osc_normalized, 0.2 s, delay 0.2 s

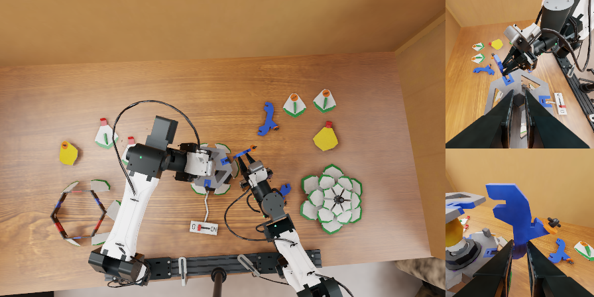R 357 -109 170, 90 39 -18, 40 -92 -1, 19. L 328 -4 253, -14 -76 -63, -98 18 0, 16. Camera 271 -28 1115, 12 -2 -99, -4 -100 1

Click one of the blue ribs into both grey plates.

[-0.003, 0.006, 0.000, -0.007, 0.000, 0.001, 1.00, 0.000, 0.000, 0.000, 0.000, 0.000, 0.000, 1.00]
